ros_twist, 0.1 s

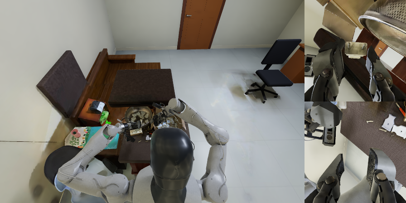R 446 59 203, -9 69 -72, 18 -70 -69, 34. L 473 176 148, 48 -74 -46, 46 67 -59, 29. Camera -107 54 1078, 66 1 -75, -1 -100 -2

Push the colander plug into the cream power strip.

right_twist: {linear: {x: 0.011, y: 0.076, z: -0.013}, angular: {x: 0.00, y: 0.00, z: 0.00}}
right_gripper: {position: 0.033}
left_twist: {linear: {x: -0.074, y: -0.031, z: 0.010}, angular: {x: -0.17, y: -0.46, z: -0.06}}
left_gripper: {position: 0.004}
